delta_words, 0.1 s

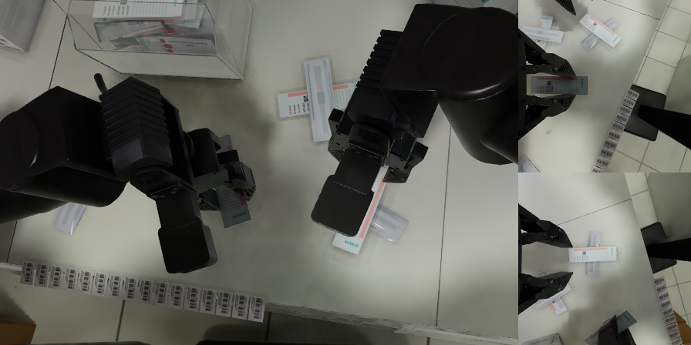R 8 781 214, -8 100 1, -90 -8 43, 49. L -172 793 183, 15 99 -3, -96 13 -26, 36. Camera 856, -16 95 25, 99 17 0

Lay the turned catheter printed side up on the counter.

R right 4 down 5 ccw 1 tipright 5 open 1 L left 1 down 10 away 6 tipaway 2 cw 3 tipleft 8 close 11
